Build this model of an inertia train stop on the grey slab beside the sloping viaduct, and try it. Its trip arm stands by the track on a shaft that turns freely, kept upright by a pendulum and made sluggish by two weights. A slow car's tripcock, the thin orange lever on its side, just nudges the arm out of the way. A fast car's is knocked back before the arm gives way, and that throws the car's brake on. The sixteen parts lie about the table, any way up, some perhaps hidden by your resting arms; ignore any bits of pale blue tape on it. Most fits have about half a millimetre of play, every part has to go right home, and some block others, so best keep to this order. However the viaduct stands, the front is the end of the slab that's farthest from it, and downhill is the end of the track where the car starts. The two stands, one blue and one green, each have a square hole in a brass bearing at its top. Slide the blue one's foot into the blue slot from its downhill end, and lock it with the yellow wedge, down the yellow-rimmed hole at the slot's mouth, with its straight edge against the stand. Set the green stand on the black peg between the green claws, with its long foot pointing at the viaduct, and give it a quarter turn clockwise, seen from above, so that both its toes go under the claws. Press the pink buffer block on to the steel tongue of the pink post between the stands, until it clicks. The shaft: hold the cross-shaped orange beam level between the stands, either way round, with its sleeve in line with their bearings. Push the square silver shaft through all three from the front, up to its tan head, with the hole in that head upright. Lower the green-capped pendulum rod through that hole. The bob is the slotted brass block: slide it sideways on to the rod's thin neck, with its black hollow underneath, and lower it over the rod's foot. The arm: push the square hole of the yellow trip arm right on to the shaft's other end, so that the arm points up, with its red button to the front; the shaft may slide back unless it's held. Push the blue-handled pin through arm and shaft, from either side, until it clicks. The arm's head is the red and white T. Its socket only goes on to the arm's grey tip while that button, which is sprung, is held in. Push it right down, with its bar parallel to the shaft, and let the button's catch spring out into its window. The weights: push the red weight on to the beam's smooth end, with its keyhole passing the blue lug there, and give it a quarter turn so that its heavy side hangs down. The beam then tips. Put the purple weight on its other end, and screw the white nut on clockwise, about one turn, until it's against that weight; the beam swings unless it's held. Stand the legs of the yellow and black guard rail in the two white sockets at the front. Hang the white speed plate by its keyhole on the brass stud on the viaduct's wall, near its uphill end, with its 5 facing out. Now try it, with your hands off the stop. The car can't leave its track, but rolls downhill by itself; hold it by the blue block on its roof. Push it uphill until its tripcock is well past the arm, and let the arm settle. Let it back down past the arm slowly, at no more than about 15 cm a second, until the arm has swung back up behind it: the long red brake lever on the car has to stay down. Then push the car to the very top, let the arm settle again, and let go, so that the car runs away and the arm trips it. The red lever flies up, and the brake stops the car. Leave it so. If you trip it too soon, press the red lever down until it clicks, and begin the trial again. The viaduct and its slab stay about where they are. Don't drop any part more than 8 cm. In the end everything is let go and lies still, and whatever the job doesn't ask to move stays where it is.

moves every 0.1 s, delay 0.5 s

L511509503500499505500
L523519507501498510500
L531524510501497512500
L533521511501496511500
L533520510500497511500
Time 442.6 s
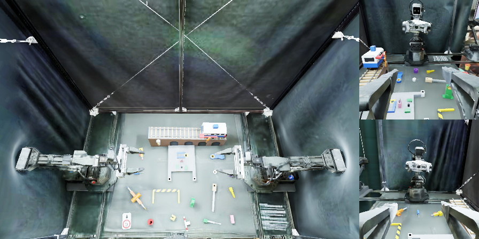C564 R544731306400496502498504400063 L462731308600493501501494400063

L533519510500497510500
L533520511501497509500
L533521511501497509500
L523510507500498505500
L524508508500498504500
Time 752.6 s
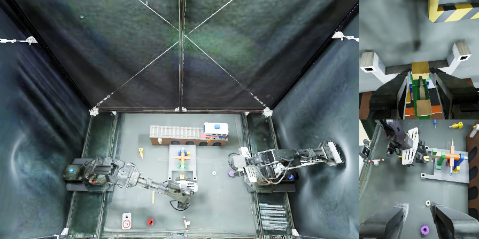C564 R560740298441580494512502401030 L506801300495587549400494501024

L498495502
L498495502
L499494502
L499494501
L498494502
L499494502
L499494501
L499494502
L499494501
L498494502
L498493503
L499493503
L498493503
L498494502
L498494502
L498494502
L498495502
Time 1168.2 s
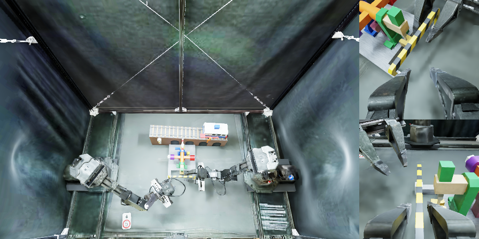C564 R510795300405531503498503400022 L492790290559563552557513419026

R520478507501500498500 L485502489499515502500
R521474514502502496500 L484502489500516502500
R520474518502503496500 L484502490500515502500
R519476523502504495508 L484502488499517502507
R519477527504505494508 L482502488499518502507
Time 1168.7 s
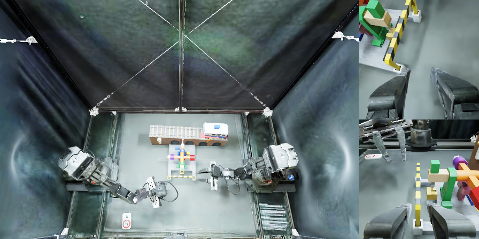C564 R524788300405531502498502400022 L486790286568566533531515406026

R517479526504505495500 L484502490500516502500
R517480527503505494500 L483503492500515502500
R517478530504506494500 L483504492500515502500
R514475531505507494500 L483504492499515502500
R514473531504507494507 L483504493499515502507
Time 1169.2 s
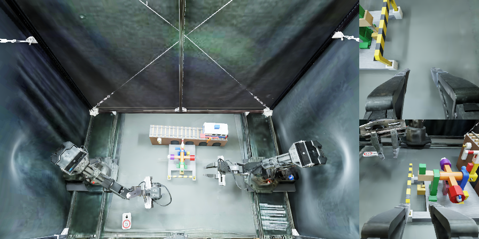C564 R535778306408538506496505400027 L480789281572568514506514401031

R515472531503507493507 L482504493500515502507
R515471532503507493500 L482504493500515501500
R515470532502506492500 L481505491500515501500
R515469531500506491500 L480505491500515502500
R516468531499506490500 L479506492499515502500
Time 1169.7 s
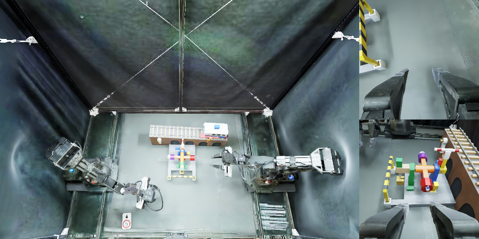C564 R544772318414549515489512401031 L474789276573569496482513403034

R516467531498504489508 L480506492499514502507
R515466531497503489508 L479506492499515502507
R514467532495503489500 L479507492500515502500
R511467532493499490500 L479507491500515502500
R508467533492496492500 L478508491500515503500
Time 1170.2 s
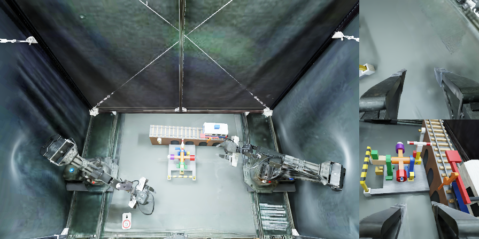C564 R553763331425562524483517403036 L467789272569569479459514410039

R507468534491496493500 L478507492499515503500
R498473536490493496500 L476508492499516503507
R489479538490489500500 L475509491499517503507
R487484534492490502500 L477509492500514503500
R491488522496495503500 L475510491499516504505
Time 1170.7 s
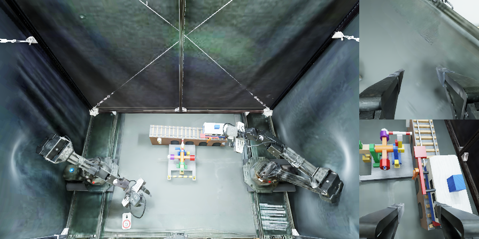C564 R560752344439577521485514402043 L460789267562569463439513422045

R493490510499498502500 L471510489499519504505
R495490505 L468511488499521506507
R496491504 L467512487498522507505
R496491504502500502500 L467512486498521507500
R496492504502500502500 L470512488498519507500
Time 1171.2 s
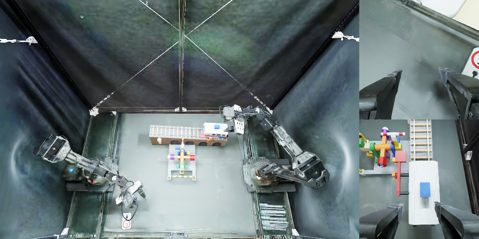C564 R559746358444583502497500400043 L451791263550569449421513440053

R496492504502500502500 L476511490498514506500
R496491503502499502500 L482511491498510506500
R496492503502499502500 L486511492499507506500
R496491503502500502500 L488510492499506505500
R496491503502500502500 L490508491498505504500
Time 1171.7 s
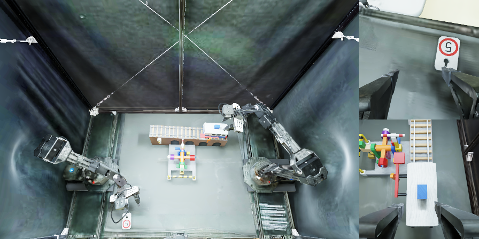C564 R559746359444583500498499400043 L440793257528570435405509469061

R496491503502499502500 L491506491498505504500
R496491503502499502500 L491505491498504504500
R496492503502500502500 L492505491498505504500
R496491504502500503500 L492505491498505503500
R496492503502499502500 L495503492498503503500
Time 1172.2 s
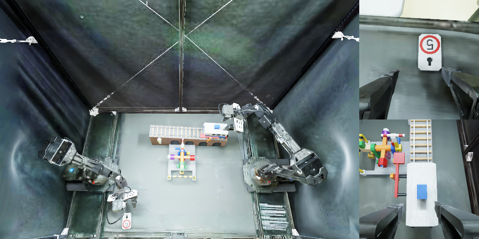C564 R559746359444583500498499400043 L434797254515571432402504482061

R497492503 L496501494
R497492503 L498500495
R497491503502500502500 L497500495
R497491503502500502500 L497500495
R497492503 L498500496
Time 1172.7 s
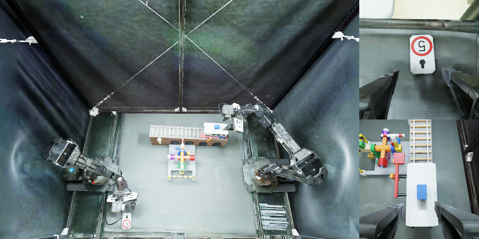C564 R559746359444583500498499400043 L431800252509571430401501489061

R497492503502499502500 L498500496
R497492503 L498500496
R497492503 L498500496
R497492503 L498500496
R497492503 L498500496
R497493503 L498500496
R498495502 L498500496
R499497501 L498500496
R499498502 L498500496
R499499502 L498500496
L498500496
L498500496
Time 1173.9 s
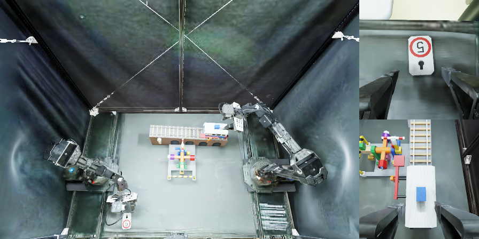C564 R558744359443582501499500400043 L431800252508571430401500489061

L498500496
L498507490
L498513485
L498514484
L499512486
L500510487
L499509488
L498508490
L498506492
L498506492
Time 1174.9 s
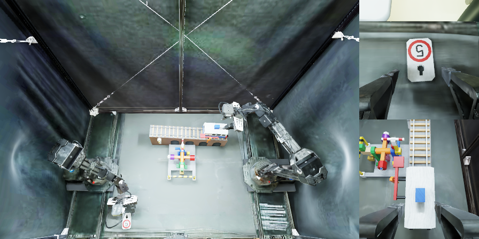C564 R558744360443582501499501400043 L431803249507571430400500490061

L498507491
L499507491
L498505493
L498502495
L498501496
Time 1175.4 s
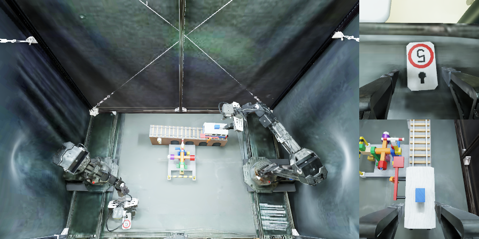C564 R558744360442582501499501400043 L431806245507571429401500490061

L498501497
L497501497
L497501497
L498501497
L497501497
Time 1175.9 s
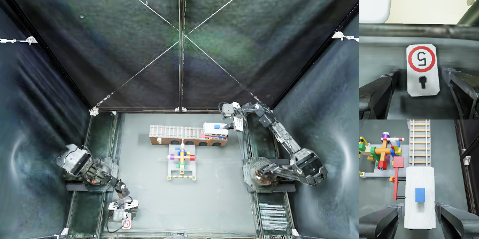C564 R558744360442582501499501400043 L431808244507570429401500490061

L497501497
L497501497
L497501497
L497501497
L498501498
L499501498
L499501499
L498501499
L498500499
L498500499
L498501499
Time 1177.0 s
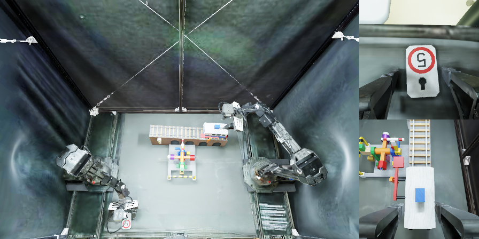C564 R558744360442582501499501400043 L431808243507570429401499490061

L498500499
L498500499
L498500499
L498501499
L498500499
L498500499500500500472
L498500499500500500472
L498501499500500501484
L498501500500500501488
L499500500500500500488
L498501500500500500488
hold
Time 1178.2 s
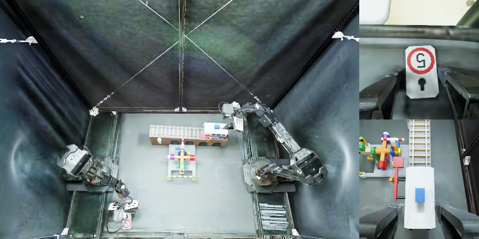C564 R558744360442582501499501400043 L431808243507570429401500490047

L498501500
L497501500
L497501500
L497501500
L497501500
L498501500
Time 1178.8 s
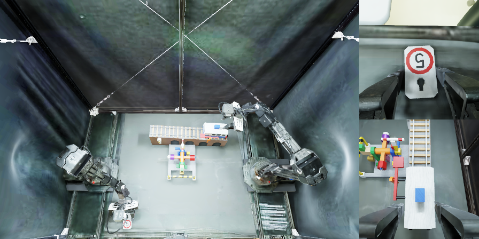C564 R558744360442582501499501400043 L432808243508570429401500489045

L497501501
L497501501
L497501501
L497501501
L497501501
L497501501
L498501500
L498488502500501501490
L499475504500502502490
L505475515504503501490
L513481526507504500490
L519488535511504500490
L522492539513504499490
L519494533511503499490
L520495532512503498490
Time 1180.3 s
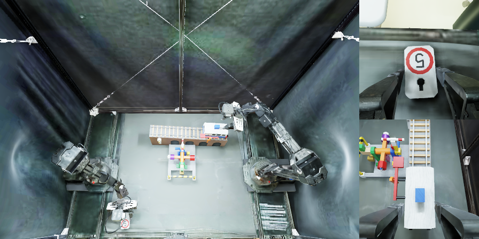C564 R558744360442582501499501400043 L429805243505571429400497491045

L521496536515503499490
L522496534514502498490
L523496535515502498490
L525496538517501498490
L522496532514501498490
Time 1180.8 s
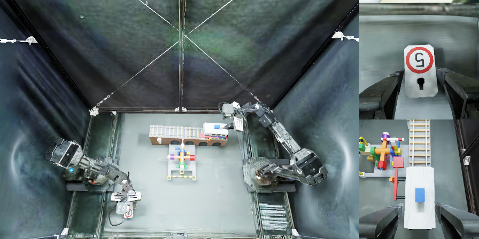C564 R558744360442582501499501400043 L434801258498581442400495497045

L522496533515501498490
L523496536517501498490
L521496531515500498490
L523495533515500498490
L524494536517500498490
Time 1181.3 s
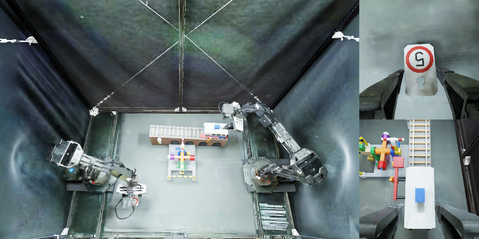C564 R558744360442582501499501400043 L440800273495593463400495501045

L522494531514499498490
L522494532515499497490
L524492536517499497490
L521493530514499497490
L521492531515499497490
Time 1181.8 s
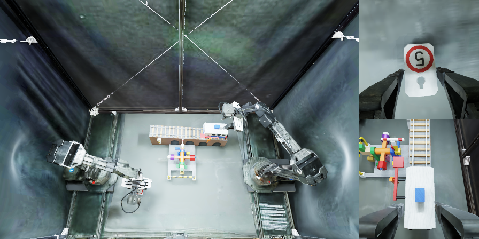C564 R558744360442582501499501400043 L446799287495599486400495503045

L523490536517499497490
L520491530514499497490
L522490531515499496490
L523489536517499496490
L520490530515499497490
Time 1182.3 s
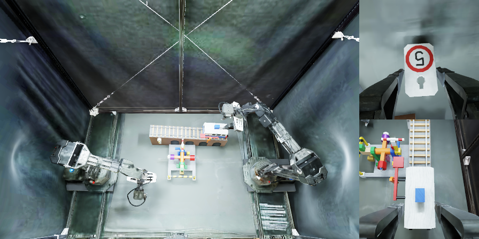C564 R558744360442582501499501400043 L452798300495600509400495503045

L521488532515499496490
L523486536517499496490
L521487531514499496490
L520487532515498496490
L520486534516498495490
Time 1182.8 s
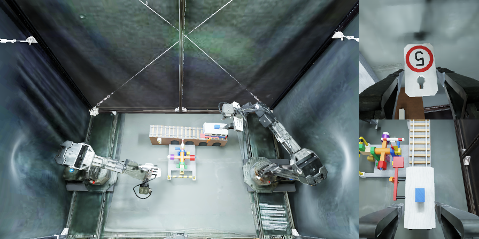C564 R558744360442582501499501400043 L458795312497595530400496503045

L519486533515499495490
L517487529512499496490
L514489525510499496490
L513490522508499496490
L511491520506499497490
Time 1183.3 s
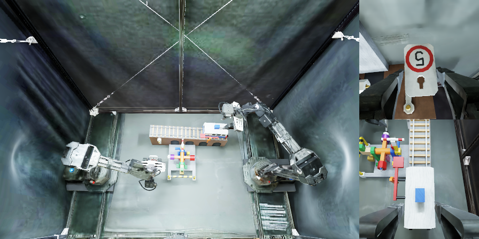C564 R558744360442582501499501400043 L465791326499585553400497502045

L510492517505499497490
L509492514504499497490
L508493513504499497490
L508493513504499497490
L509492513504499496490
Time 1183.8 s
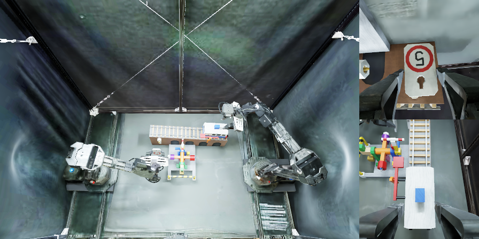C564 R558744360442582501499501400043 L469788336501576565400499503045

L508493512503498496490
L507494509502498497490
L507495506502499497490
L506494505501499497490
L505495505501499497490
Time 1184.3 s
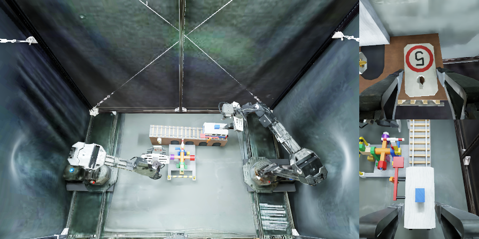C564 R558744360442582501499501400043 L470787340501572569400499503045

L506495504501499497490
L506494505501499497490
L505495504501499497490
L505494504501499497490
L505495504
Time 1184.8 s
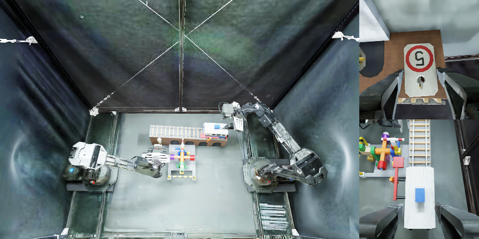C564 R558744360442582501499501400043 L471787342501571571400499502045

L506495504500499497490
L506495504500499497490
L505495504
L505495504
L504496503501499497490
L503497502501499497490
L503497503
L503497503
L503497502
L503497502
L503497502
L503497503
L503497503
L503498502
L503498502
L503498502
L502498502
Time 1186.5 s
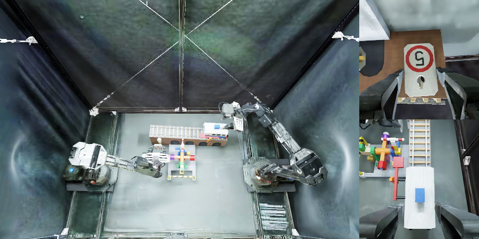C564 R558744360442582501499501400043 L471787342502571571400500502045

L502498502
L502498502
L502498502
L502498502
L502498502
L502498502
L502498502
L502498501
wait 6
L500497502499500501490
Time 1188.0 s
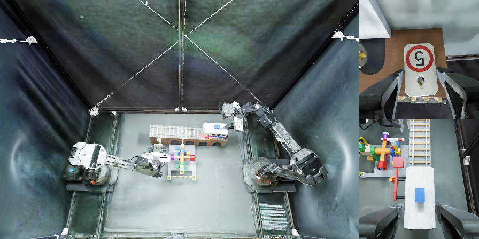C564 R558744360442582501499501400043 L471786342502570571400501502045

L501495504498501502490
L502495507
L500496508
L500498505
L501498502
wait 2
L500498500
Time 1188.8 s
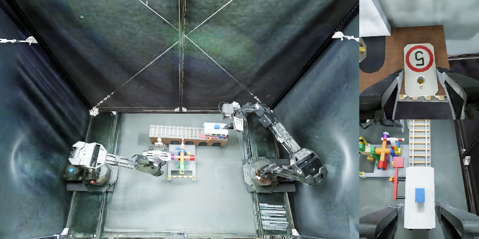C564 R558744360442582501499501400043 L472785344501571570400500502045

L500498500
hold
L500499502
L500498503
L500498504
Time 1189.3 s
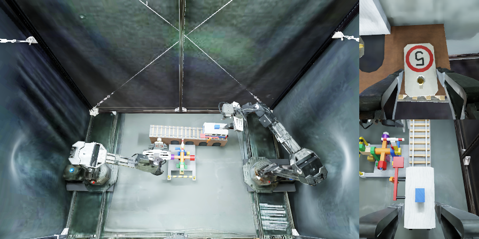C564 R558744360442582501499501400043 L472785345501571570400500502045

L500498504
L500498502
L500499502
hold
hold
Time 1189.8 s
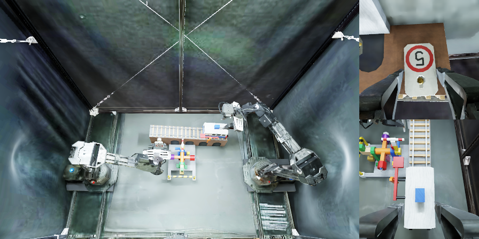C564 R558744360442582501499501400043 L472785346501571570400500502045

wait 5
L500500502499500500490
L499500504498500500490
L499500507497500500490
L499500508496499499490
L499500506497499499490
L499500503
L499500503
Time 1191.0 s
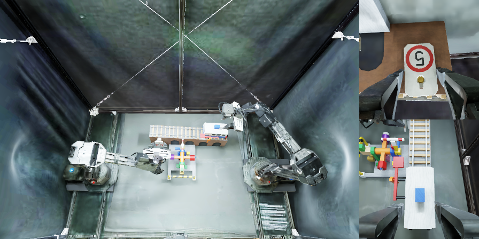C564 R558744360442582501499501400043 L472785347502572570400500503045

L499500503
L499500503
L499500503
L499500503
L499500503
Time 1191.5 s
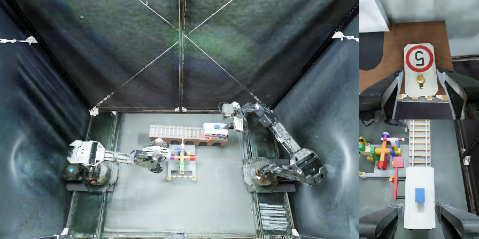C564 R558744360442582501499501400043 L472784348503574567400501503045

L498501503
L498501503
L499501503
L499501503
L499501503
L499502504502499501508
L499505504505499500500
L499504504504500500500
L499504502503501501500
L497505501502501502500
L497505500
L497505500
L497505500
L497505500
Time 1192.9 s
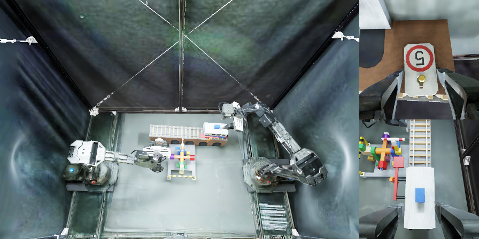C564 R558744360442582501499501400043 L473784349503573569400503502046

L497506500
L497505500
L497506500
L497505500
L497505500
L497505500
L499502500501500502514
L500499500
L500499498500500502510
L502500495
L502502494
L503502494
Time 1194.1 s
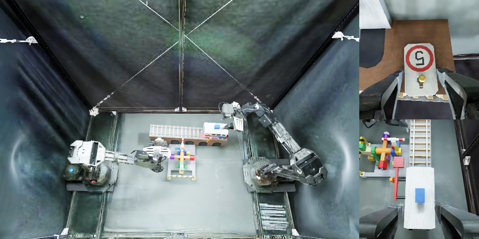C564 R558744360442582501499501400043 L473784349503572569400503502048

L502502494
L502502494
L503502494
L502502494
L502502494
L502502494
L502502494
L502502493
L502502494
L502501495
L502501496
L502501496
L502501496
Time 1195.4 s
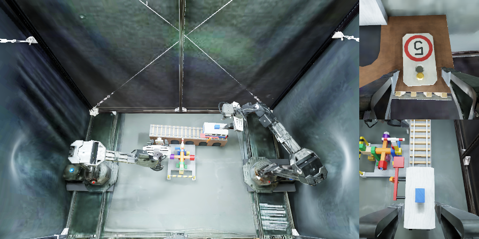C564 R558744360442582501499501400043 L472784351502571570400501501060

L502500496
L502500496
L502500497
L502500498
L501501497
L501500497
L501500498
L501500498
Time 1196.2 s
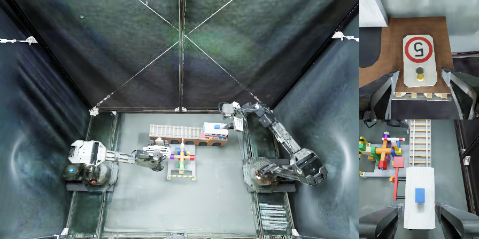C564 R558744360442582501499501400043 L472784350501572570400501501060

L501500498
L501500498
L501500498
L501500498
L501500498
L501491489
L500482480
L504473472501503500500
L506469469502505500500
L513470468504511501500
L518473468505515502500
L514481479504512501500
L515483481505512501500
L519482479507515502500
L522481473509518503500
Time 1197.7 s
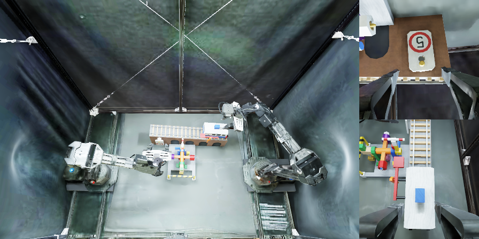C564 R558744360442582501499501400043 L474776341503570571400498506060

L523482470509519503500
L520485471509518503500
L517486475508515503500
L514488479507512502500
L511490483506510501500
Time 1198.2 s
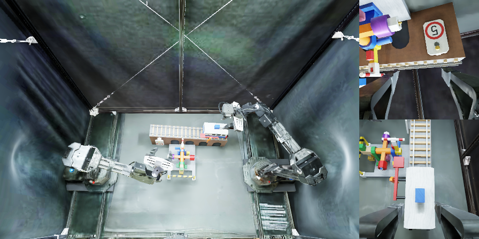C564 R558744360442582501499501400043 L481769330515565575404492527060

L509491485505508501500
L507492487504507501500
L506493489503505500500
L505494491503504500500
L504495492503504501500
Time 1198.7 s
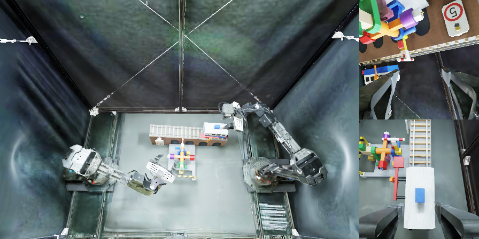C564 R558744360442582501499501400043 L489763319530557576413483547060

L504495492503504501500
L504495492503504500500
L504495493502504500500
L503497496
L502498497
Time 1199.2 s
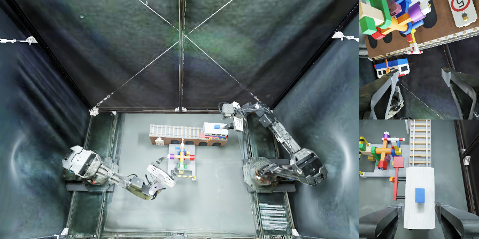C564 R558744360442582501499501400043 L491760315535554576418479553060

L501498499
L501498499
L501498499
L501498499
L502498498
